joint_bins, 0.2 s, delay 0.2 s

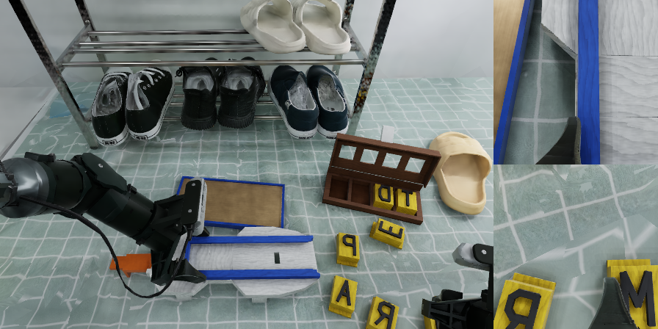R joints 62 49 -12 -39 54 98, 152 -266 66, 49 -13 -86, -26 -97 0, 44. L joints -11 92 -43 -53 48 112, 245 113 58, 0 -55 -83, -100 0 0, 74. Camera 2 35 527, 69 0 -72, -1 -100 0

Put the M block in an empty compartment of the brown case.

127 133 132 122 120 136 132 128 128 128 128 128 128 135
